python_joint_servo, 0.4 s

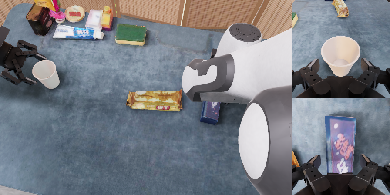R joints 8 24 -1 -130 0 153 -35, 533 -188 33, 0 -1 -100, -6 -100 1, 80. L joints 16 41 20 -103 -53 94 109, 511 396 66, -2 -80 -60, -100 2 0, 85. Camera 99 -42 823, 45 8 -89, 18 -98 0
right.servo_j([0.133, 0.417, -0.015, -2.262, 0.002, 2.678, -0.609])
right.gripper.move(0.080)
left.servo_j([0.276, 0.716, 0.354, -1.794, -0.924, 1.637, 1.909])
left.gripper.move(0.085)

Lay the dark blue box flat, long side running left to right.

right.servo_j([0.131, 0.439, -0.013, -2.256, 0.004, 2.696, -0.611])
left.servo_j([0.259, 0.717, 0.342, -1.836, -0.950, 1.692, 1.929])
